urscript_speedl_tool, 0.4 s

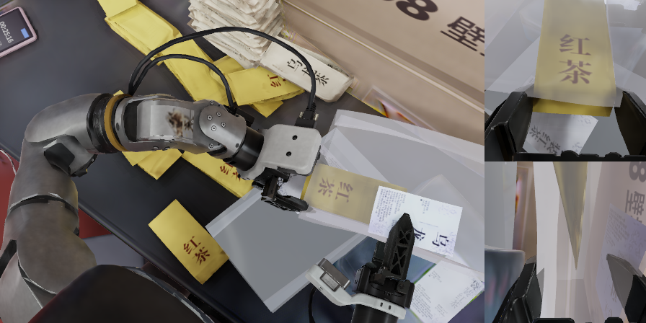R 191 565 82, 33 1 94, -5 -100 3, 50. L 93 576 137, 79 55 -26, -30 -2 -95, 59. Camera 697, 0 96 28, 100 0 0

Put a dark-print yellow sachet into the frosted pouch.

speedl(in_tool([0.000, 0.000, 0.000, 0.00, 0.00, 0.00]), a=5) # right
rq_move(228) # right
speedl(in_tool([-0.003, -0.001, -0.001, 0.00, 0.00, 0.00]), a=5) # left
rq_move(198) # left
